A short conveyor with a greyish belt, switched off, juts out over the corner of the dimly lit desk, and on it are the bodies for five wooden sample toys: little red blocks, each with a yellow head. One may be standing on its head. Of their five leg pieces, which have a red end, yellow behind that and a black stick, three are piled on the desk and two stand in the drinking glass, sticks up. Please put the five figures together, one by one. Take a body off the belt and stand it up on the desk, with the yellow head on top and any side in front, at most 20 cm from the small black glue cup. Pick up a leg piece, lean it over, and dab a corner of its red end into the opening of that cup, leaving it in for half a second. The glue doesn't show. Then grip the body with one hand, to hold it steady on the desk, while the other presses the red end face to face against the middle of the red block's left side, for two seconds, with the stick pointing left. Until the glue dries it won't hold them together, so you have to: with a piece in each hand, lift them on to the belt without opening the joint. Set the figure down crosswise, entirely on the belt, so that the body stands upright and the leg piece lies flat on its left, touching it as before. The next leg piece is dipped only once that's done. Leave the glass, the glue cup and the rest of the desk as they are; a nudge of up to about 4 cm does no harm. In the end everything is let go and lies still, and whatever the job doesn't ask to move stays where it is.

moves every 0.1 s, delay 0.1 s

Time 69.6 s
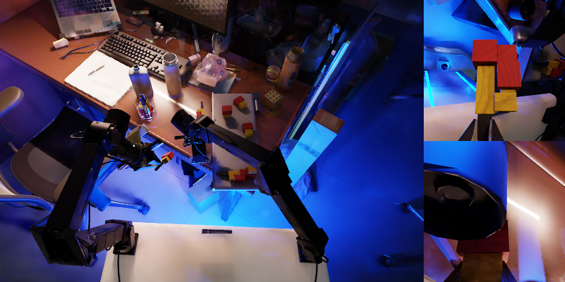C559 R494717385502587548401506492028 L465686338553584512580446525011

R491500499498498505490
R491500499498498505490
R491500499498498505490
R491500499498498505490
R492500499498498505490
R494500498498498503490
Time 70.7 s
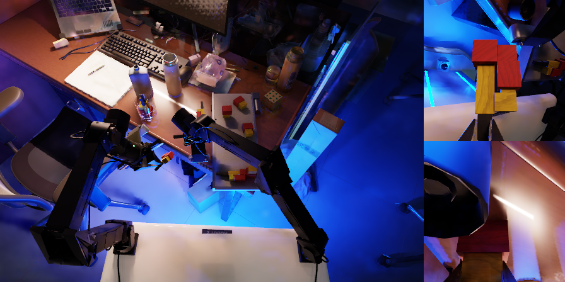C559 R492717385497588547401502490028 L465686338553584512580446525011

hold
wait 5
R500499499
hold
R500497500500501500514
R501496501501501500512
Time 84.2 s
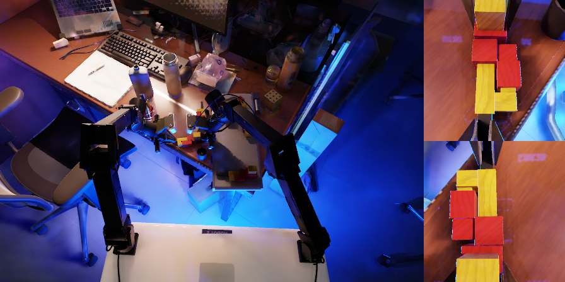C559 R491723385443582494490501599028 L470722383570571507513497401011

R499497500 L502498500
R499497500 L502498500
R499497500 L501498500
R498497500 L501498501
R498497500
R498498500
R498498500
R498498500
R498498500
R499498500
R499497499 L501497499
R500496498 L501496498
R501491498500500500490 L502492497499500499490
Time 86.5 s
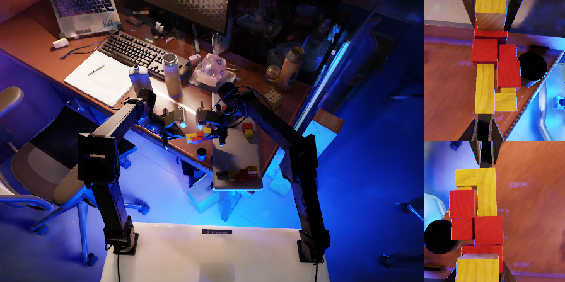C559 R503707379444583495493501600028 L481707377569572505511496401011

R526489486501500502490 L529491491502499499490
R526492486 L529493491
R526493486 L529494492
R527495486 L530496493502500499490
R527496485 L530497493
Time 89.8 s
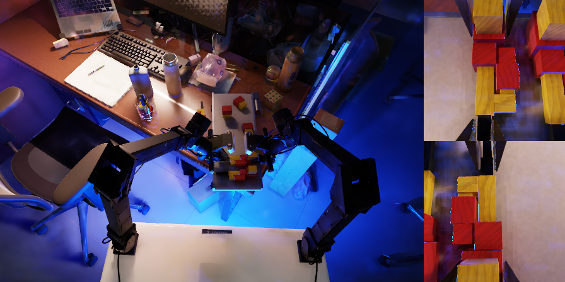C559 R541712358440580498498500600034 L522712358572569500502497400017

R512505501500501494500 L488506505500496505500
R515502501500502494500 L484504506500496505500
R517498500499502493500 L481500505500496505500
R523489500499502493500 L475493506500494506500
R527483500499502494500 L470489506499493506500
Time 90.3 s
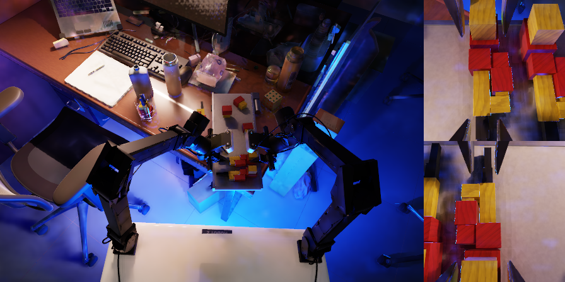C559 R542709359438579499497499600038 L520709357573568499501497400021

R527482501499509495500 L467492517496485507507
R524483501500515496500 L468495525493477509507
R517489505501526498510 L469503537489466511514
R511496510501535500510 L470509545487459512511
R507501518502542501512 L469514549486455513516
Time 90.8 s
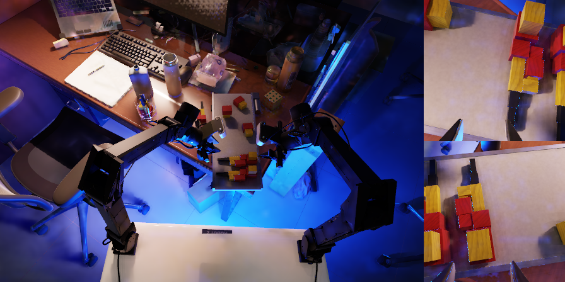C559 R548698359436576514518497598044 L512704367569572512528489404035

R506501524504546501508 L468515549485454513511
R506502530504548502510 L467514549485454512511
R506501534505549503507 L465514548485453512506
R506505538505550503500 L464514546485453513500
R506506540506551504500 L463513544485453513500
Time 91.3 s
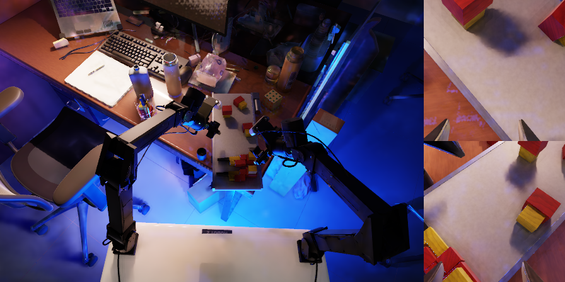C559 R544697367451568554571497570060 L506707389545584531580479443054

R506514541506547503500 L463512539486456513500
R507519540506544503500 L463511535487459513500
R510517532505534501500 L466509524490468512500
R512510525506525500500 L469508513493477511500
R515502517505517498500 L473505505496486509500
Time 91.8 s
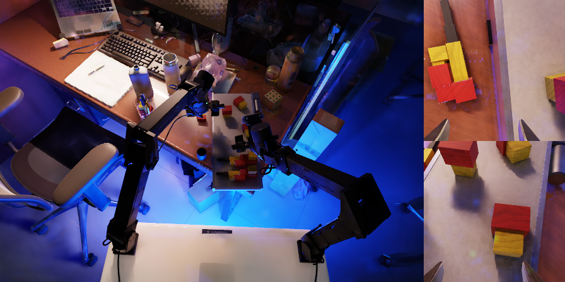C559 R539706380480563575597502525060 L501710406519593532598481495054

R516499511504511496500 L476503502498491508500
R516496508503509496500 L478502501499494508500
R516498507503508495500 L479503502500495508500
R516499507503508495500 L479503502500495508500
R517499506502508495500 L479503502500495508500
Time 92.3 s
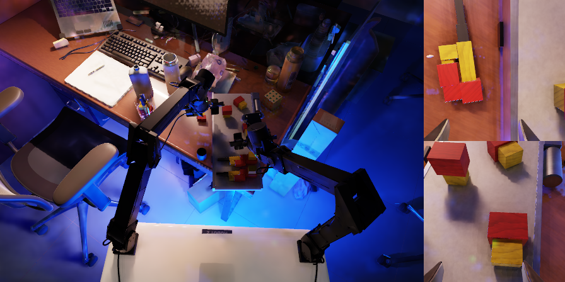C559 R539706382483562577598503519060 L500710406516594531599483501054

R514499505502507496500 L483503501500496507500
R510499503501505497500 L490501501500497504500
R506500502501503498500 L495501500
R503501501 L497501500
R502500501
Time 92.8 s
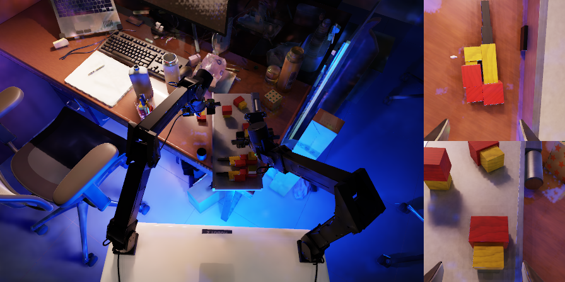C559 R543706384490561579599499513060 L495711406509595531599489505054

hold
hold
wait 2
R500503503 L500504501
R499505506 L501508503
R497509513 L501514506
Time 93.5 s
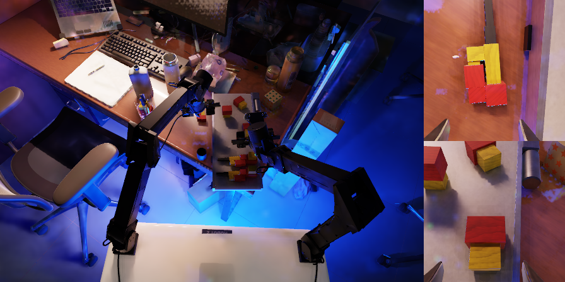C559 R544707384491561579599498512060 L495712407509595531599489505054

R496512518 L501521508
R495512519 L502523508
R495511517 L503520509
R495506513 L503513507
R496504508 L502508505
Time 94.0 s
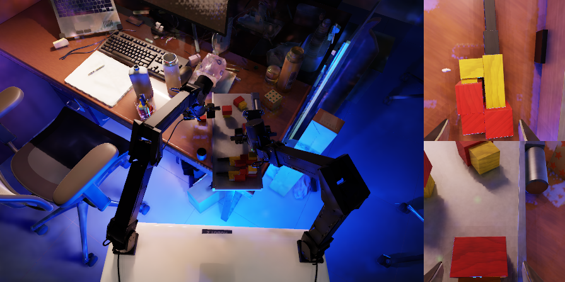C559 R543713392492561579599498511060 L495721409508595531599489506054

R497501504500499501466 L501503503500501500472
R498500502500499501466 L501502502500501500472
R498499501500499501480 L501500500500501500486
R498499500500499501489 L501499500500501500488
R498499500500499500489 L501499500500501500488
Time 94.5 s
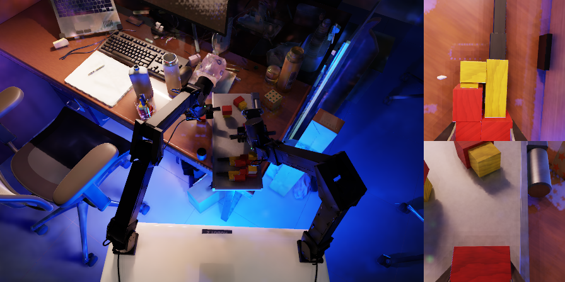C559 R543714393492561579599499511038 L495723410508595531599489506039

R498500500500499500489 L501500500500501500488
hold
hold
hold
hold
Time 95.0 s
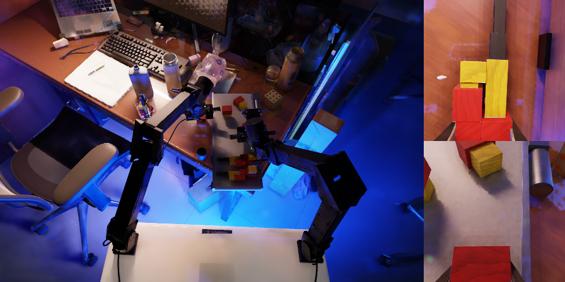C559 R542714393491561579599499512038 L495723410508595531599490505039

R499495500 L499495500
R499490500 L498490500
R498485499500493500490 L496486497500493499490
R497481498500486500490 L494483493500487499490
R495486496500474500490 L492484488501473499490
R493493494500464500490 L491489484502463498490
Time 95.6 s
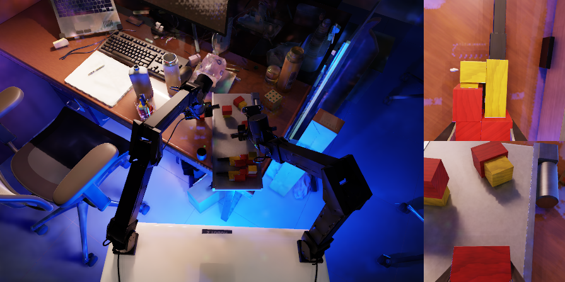C559 R541709393481561577597499524038 L494719409505595531598489516039

R489498492500456499490 L493495480502456498490
R487499490501453499490 L493497481502453498490
R486499488501452500490 L491497480502452498490
R487501486500452500490 L490497479502451498490
R488502485499452500490 L489496479502451499490
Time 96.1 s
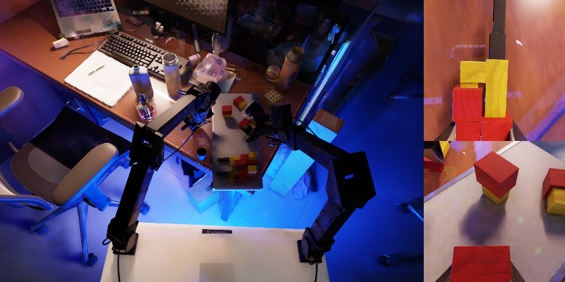C559 R537707392437561549561499579038 L492718400486594530566486574039

R490503483499453500490 L490498478502451499490
R493508482499462500490 L489502476501451500490
R495512481498471501490 L489501476501451500490
R497513486498483501490 L490504478501457500490
R499512490498492502490 L490507480500464501490
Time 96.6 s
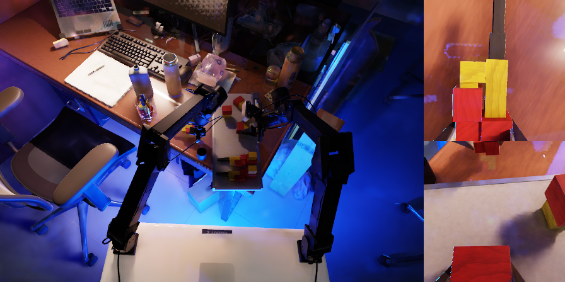C559 R533711389422562506507499600038 L489717392471594517498482598039

R499507494498497503490 L494511487500477501490
R498503496498499503490 L497514491499487500490
R498500496498499502490 L498511495499494500490
R498499496498499502490 L499508497
R498499495497499502490 L498504497
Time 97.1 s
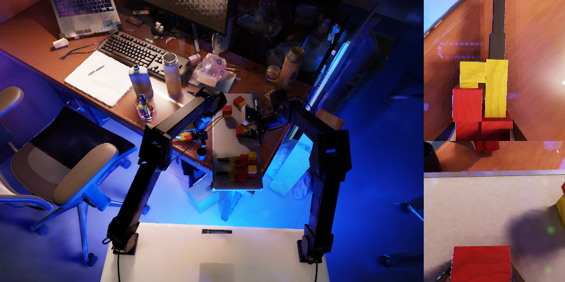C559 R533714389422562504503498600038 L487721388467594509472481594039

R498499495497500502490 L498503497
R499499495497500502490 L498501497
R499499496 L498501497
R499499497 L498501497
R500499498 L498501497
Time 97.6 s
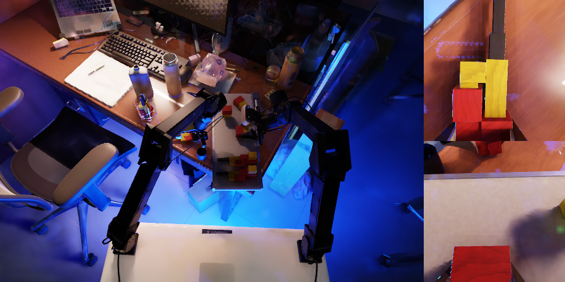C559 R533714388421561502502499600038 L487722388467594509471481594039

L498501497
L499501497
L499500498
hold
hold
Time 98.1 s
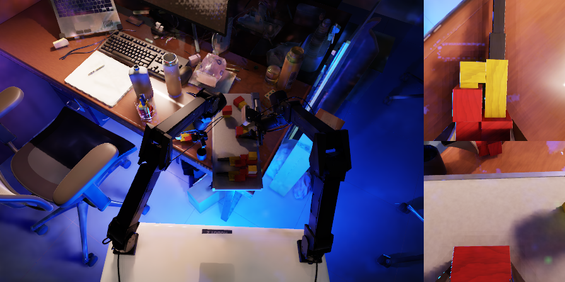C559 R533714387421561502502500600038 L487722388467594508471482594039

hold
R500499500500500500514 L500500500500501500514
R500499500500500500512 L500500500500500500514
R500499500500500500508 L501499500501500500510
hold
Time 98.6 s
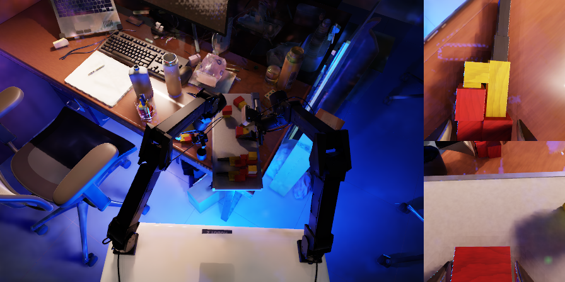C559 R533714387421561501502500600048 L487722387466594508471482594051

hold
L501498501
L500498501
R501500501 L500498501
L500497501
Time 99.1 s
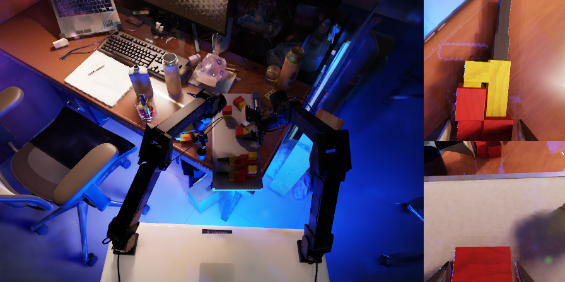C559 R533713387421561501502501600048 L487723388466594508471482594052

R506496501 L502492500
R511493500 L504486499
R521487500501500501500 L505480496498503500500
R528482500501499503500 L505478495495506500500
R531486499500499507500 L500485494490515497494
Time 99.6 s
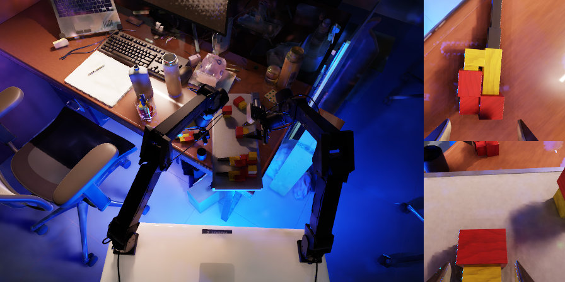C559 R539710388420560502503500600049 L489715388468594510473480594052

R530493497500498510500 L496493492486524494494
R519500497500498509500 L492499494485533490491
R509504498499498507500 L488500497486538488493
R502503498499498504500 L490502500489542485490
R501502498 L492503500491543484493
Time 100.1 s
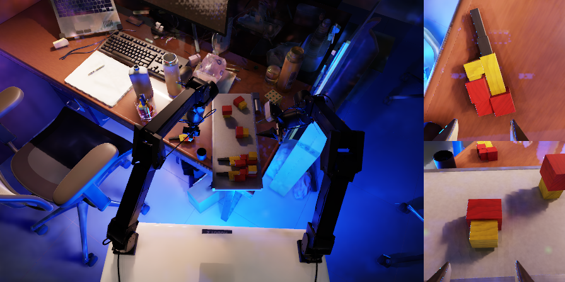C559 R549707387414551502503500600049 L486712385482598501514502599039

R499502499 L493502500495544483500
R499502499 L492502500497544483500
R499502499 L492502500501544483500
R499502499 L492502501504544483500
R499503499 L493501501508543482500
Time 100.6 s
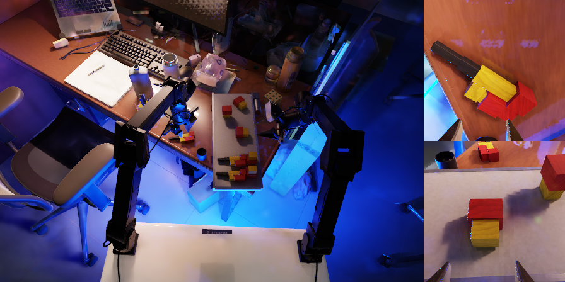C559 R549707387413550502502500600049 L479713384507600495573498569034

R499502499 L493501502510543482500
L492500502513542483500
L493501502516542483500
L493500503519541484500
L494500503521540484500
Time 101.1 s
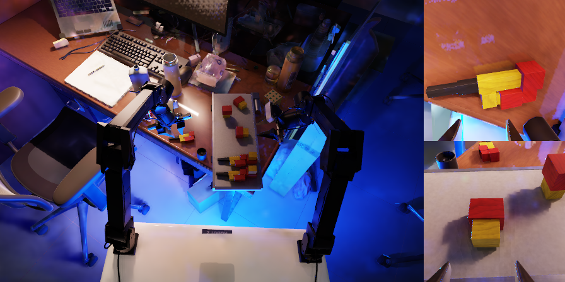C559 R549707387413550501502501600049 L473714383531595497595469510034

L493499503524539485500
L493499503526538485500
L493498503529537487500
L494498503531536488500
L494497503533535489500
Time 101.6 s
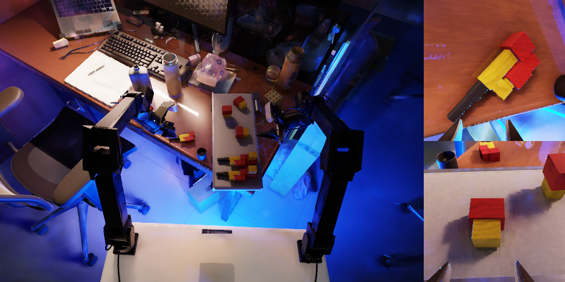C559 R549707387413550501502501600049 L467716383552585505573458446034

L494497504534533489500
L494497504535530491500
L495496503535528492500
L497495503527522494500
L499495503520516495500
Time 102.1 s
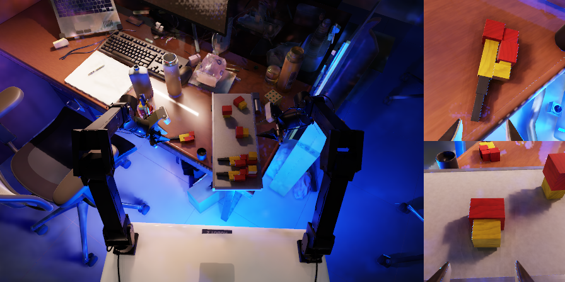C559 R549707387413550501502501600049 L463716383567573515534487407034

L502496503512509495500
L503497502506504496500
L503497502503502496500
L503497501501501497500
L503497501501501497500
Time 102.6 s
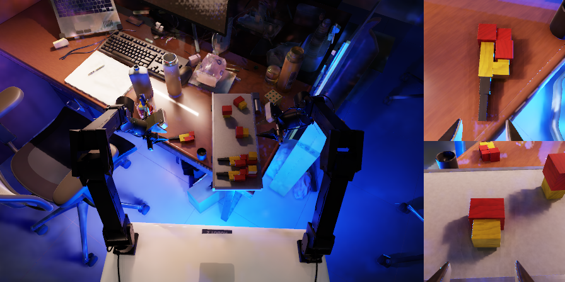C559 R549707387413550501502501600049 L462716384570569517524499403034

L503497501501501497500
L502497502501500497500
L501499501
hold
hold
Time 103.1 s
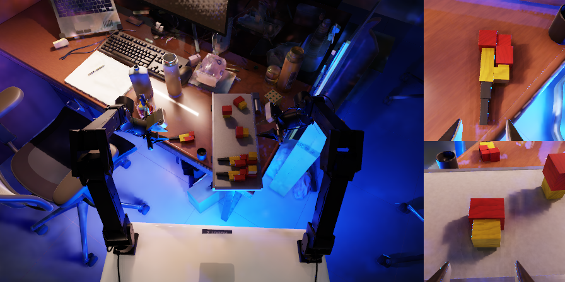C559 R549707387413550501502501600049 L463715384572567517524500403034

hold
R497502500 L503504501500501500500
R493504500 L506507503
R485508501 L511512505501502500500
R481511501 L516515506501503500500
R480511501 L516516506
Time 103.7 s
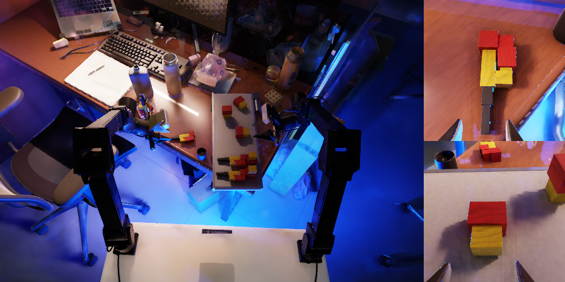C559 R545710387413550501501500600049 L466718385573567517522500402034

R483510502 L515515505
R488507503 L510510504
R493506503 L506507503
R498504503501501499468 L503504502500500501466
R500503502501501498468 L500503501500500502466
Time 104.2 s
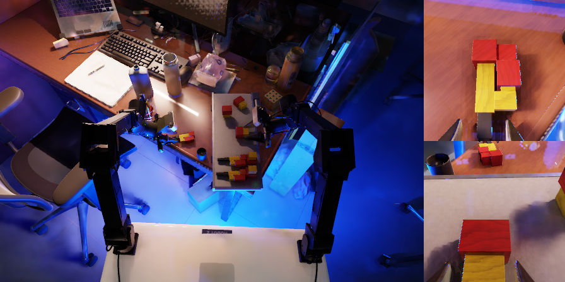C559 R538713387413549501501500600042 L471723387574566515520500402026

R501502501500501498481 L499502500500500502482
R501502501500501498489 L499502501500500502490
R501502501500501498489 L499502501500499502490
R501502501501501498489 L499502501500499502490
R501502501 L499502501
